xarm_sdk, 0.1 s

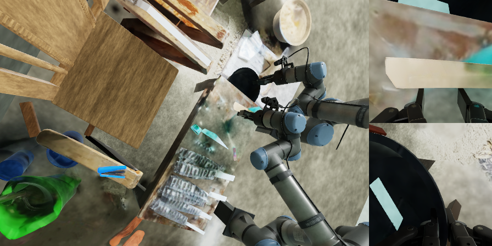R 293 -444 429, 22 26 -94, -62 -70 -35, 12. L 320 -228 491, 0 1 -100, -99 -15 0, 44. Camera 967 3 1313, -41 -6 -91, -80 -45 39
right.set_servo_cartesian([293.1, -444.0, 429.0, -159.7, 0.4, -41.3])
right.set_gripper_position(120)
left.set_servo_cartesian([320.3, -228.3, 491.1, -179.9, 0.4, -81.5])
left.set_gripper_position(423)

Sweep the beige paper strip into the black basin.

right.set_servo_cartesian([293.1, -443.8, 429.0, -159.8, 0.4, -41.3])
right.set_gripper_position(1)
left.set_servo_cartesian([326.3, -243.0, 492.0, -180.2, 0.3, -84.9])
left.set_gripper_position(421)
